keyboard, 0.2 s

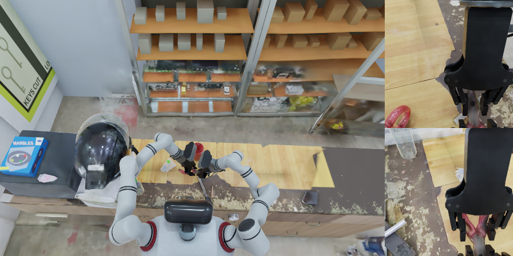R 55 1230 509, -48 87 14, 28 0 96, 22. L 24 1228 518, 49 86 -14, -28 1 -96, 36. Camera 1342, 1 83 55, 100 -1 0

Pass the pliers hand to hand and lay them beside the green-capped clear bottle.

R> x22 L> d2 r1 x36
